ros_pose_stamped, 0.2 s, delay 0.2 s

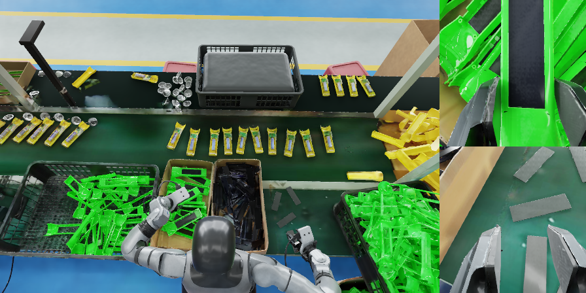R 158 -305 81, 72 35 -60, 38 -92 -7, 39. L 275 181 86, 40 -27 -87, -81 -55 -20, 41. Camera -97 0 1197, 51 1 -86, 3 -100 1
right_pose: {position: {x: 0.1585, y: -0.3052, z: 0.0814}, orientation: {x: -0.879, y: -0.159, z: -0.433, w: 0.119}}
right_gripper: {position: 0.0388}
left_pose: {position: {x: 0.2748, y: 0.1813, z: 0.0860}, orientation: {x: 0.845, y: -0.472, z: 0.249, w: 0.022}}
left_gripper: {position: 0.0414}

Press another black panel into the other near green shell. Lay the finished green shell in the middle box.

right_pose: {position: {x: 0.1263, y: -0.3317, z: 0.0521}, orientation: {x: -0.917, y: -0.110, z: -0.381, w: 0.051}}
right_gripper: {position: 0.0400}
left_pose: {position: {x: 0.2744, y: 0.1839, z: 0.0800}, orientation: {x: 0.851, y: -0.465, z: 0.243, w: 0.029}}
left_gripper: {position: 0.0000}
